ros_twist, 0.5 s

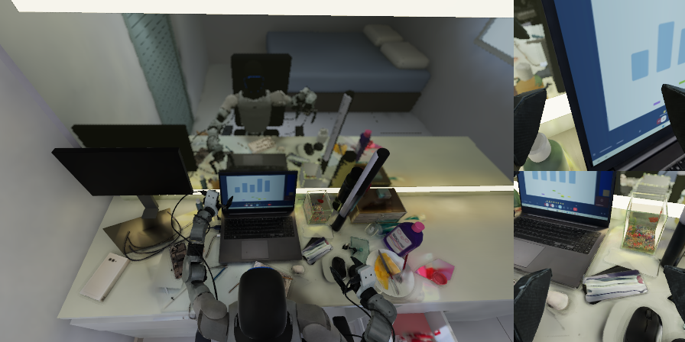R 162 -286 202, 89 35 -29, 36 -93 -2, 82. L 493 153 155, 88 -43 -20, -43 -90 0, 82. Camera -88 33 995, 65 -3 -76, -3 -100 2

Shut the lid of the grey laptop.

right_twist: {linear: {x: 0.000, y: 0.000, z: 0.000}, angular: {x: 0.00, y: 0.00, z: 0.00}}
right_gripper: {position: 0.082}
left_twist: {linear: {x: 0.001, y: 0.001, z: 0.000}, angular: {x: 0.00, y: 0.00, z: 0.00}}
left_gripper: {position: 0.082}
